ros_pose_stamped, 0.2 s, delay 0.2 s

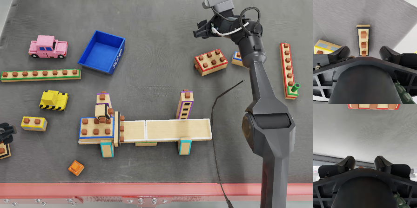R 657 -224 127, 73 21 -65, -34 94 -7, 39. L 296 408 62, 31 12 -94, -33 94 1, 61. Camera -6 -4 840, 46 -5 -88, -4 -100 3
right_pose: {position: {x: 0.6568, y: -0.2235, z: 0.1268}, orientation: {x: -0.169, y: 0.893, z: 0.041, w: 0.415}}
right_gripper: {position: 0.0391}
left_pose: {position: {x: 0.2961, y: 0.4079, z: 0.0621}, orientation: {x: -0.165, y: 0.972, z: 0.031, w: 0.167}}
left_gripper: {position: 0.0606}

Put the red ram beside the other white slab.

right_pose: {position: {x: 0.6475, y: -0.2186, z: 0.0941}, orientation: {x: -0.170, y: 0.911, z: 0.060, w: 0.371}}
right_gripper: {position: 0.0389}
left_gripper: {position: 0.0612}
